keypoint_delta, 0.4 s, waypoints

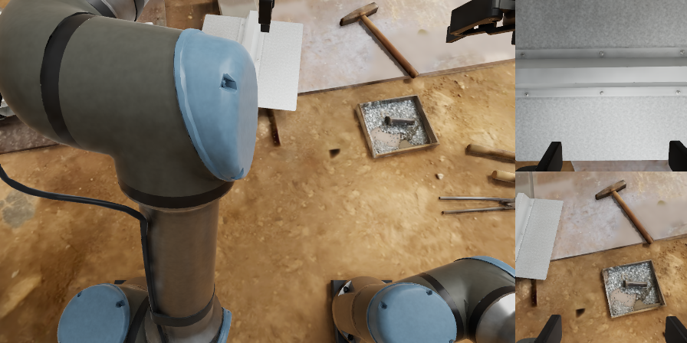R 314 319 323, 0 88 48, 100 1 -2, 87. L 30 563 622, 0 100 -1, 13 1 99, 88. Camera 758, 1 94 35, 100 -1 0

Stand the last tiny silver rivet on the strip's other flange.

R500500500496500500505500500 L502487481501500500501501500
